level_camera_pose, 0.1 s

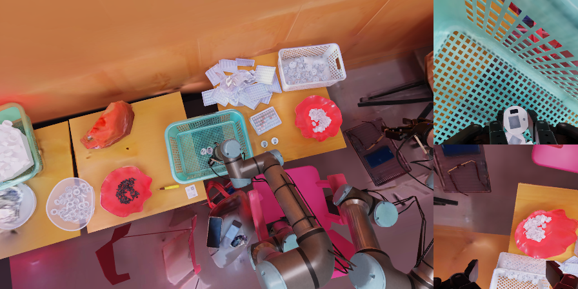R 688 938 227, -16 88 45, -94 0 -34, 87. L -14 1226 137, -23 97 1, -64 -14 -76, 34. Camera 1249, 0 99 16, 100 0 0
R672735307484588545406500466087 L496806284477597501436486424034

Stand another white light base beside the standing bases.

L499799284478598499435485426000
